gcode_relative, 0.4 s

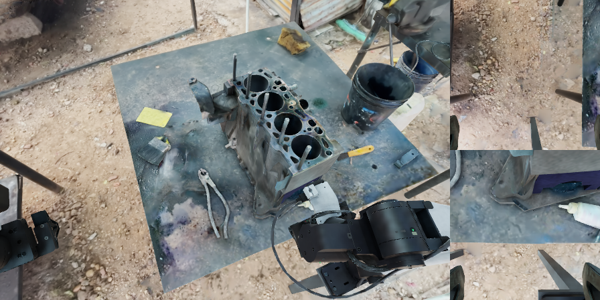R 129 -173 196, 48 1 -88, 2 -100 0, 89. L 281 364 306, 48 3 -88, 4 -100 -1, 98. Camera 47 69 773, 50 -20 -84, -37 -93 0

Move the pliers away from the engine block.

T1 G91 G1 X5.2 Y42.0 Z-20.5 A-0.6 B-0.2 C-0.6 S87.7
